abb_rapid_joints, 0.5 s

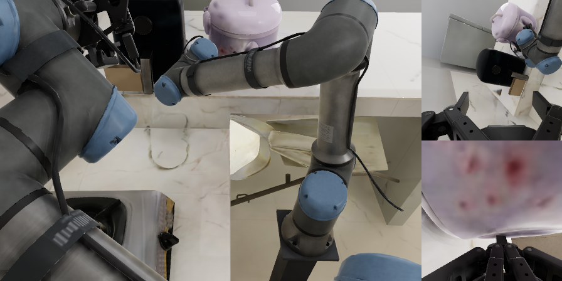R joints -116 -101 -106 -123 26 72, 174 -806 89, -74 -64 -22, -28 -1 96, 0. L joints -118 -116 -40 -73 34 113, 470 -344 490, -7 -91 -42, -30 42 -86, 88. Camera 279 197 761, 1 -69 -73, -100 -2 0
T_ROB_R: MoveAbsJ [-116.2,-101.1,-106.1,-122.8,25.9,72.0], vmax, fine, tool0;
T_ROB_R: g_MoveTo 0.1;
T_ROB_L: MoveAbsJ [-117.8,-116.1,-39.9,-72.7,33.5,113.0], vmax, fine, tool0;
T_ROB_L: g_MoveTo 87.6;

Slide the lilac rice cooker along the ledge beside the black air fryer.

T_ROB_R: MoveAbsJ [-116.6,-101.6,-105.4,-122.6,25.3,71.6], vmax, fine, tool0;
T_ROB_R: g_MoveTo 0.4;
T_ROB_L: g_MoveTo 87.4;
